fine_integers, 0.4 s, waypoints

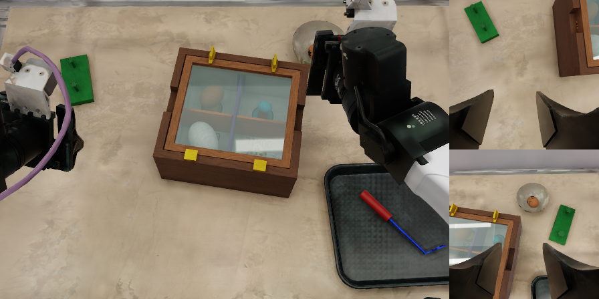R 399 -176 257, 88 1 -47, 0 -100 -2, 59. L 309 270 202, 74 -20 -65, -26 -97 0, 60. Camera 0 2 855, 40 0 -92, -1 -100 0
39869,-17608,25713,-26784,193,-16053,5892,30926,27036,20171,27305,-3629,12642,5983

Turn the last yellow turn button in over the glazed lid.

34907,-23704,25520,-27296,-1263,-14802,5964,30926,27034,20172,27292,-3656,12635,5988
